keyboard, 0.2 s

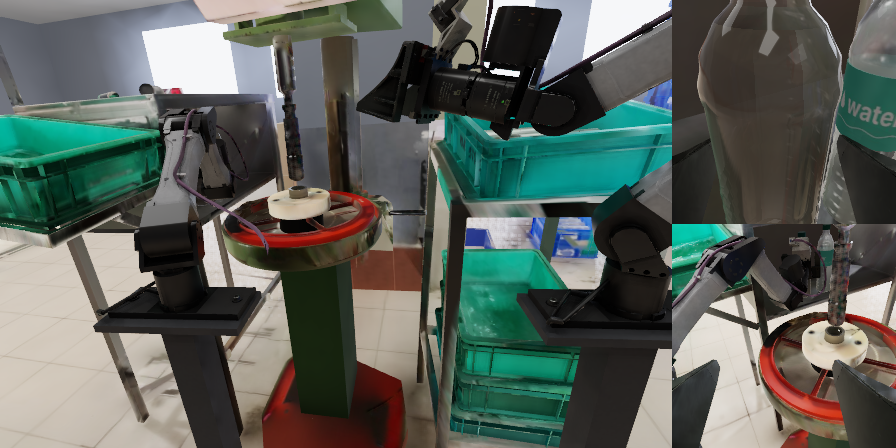R 70 2 564, -76 -23 60, 61 6 79, 86. L -462 145 1065, -66 -31 68, 73 -4 69, 86. Camera 277, -3 34 94, 100 7 0

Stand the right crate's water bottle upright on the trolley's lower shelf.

L> d10 r7 s14 k2 l1
